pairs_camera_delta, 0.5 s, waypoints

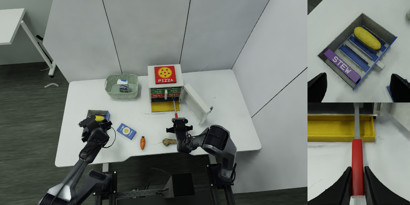R 141 115 1062, -5 -47 88, 100 -9 1, 14. L -296 134 913, -35 -5 94, 80 -53 27, 78. Camera 1038, -2 -48 -88

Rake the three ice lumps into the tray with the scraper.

R: position x=+4 y=+33 z=-19 rotation rx=-0.3 ry=-0.3 rz=+0.8 grip=-14 | L: position x=+0 y=+0 z=+0 rotation rx=+0.0 ry=+0.0 rz=+0.0 grip=+1
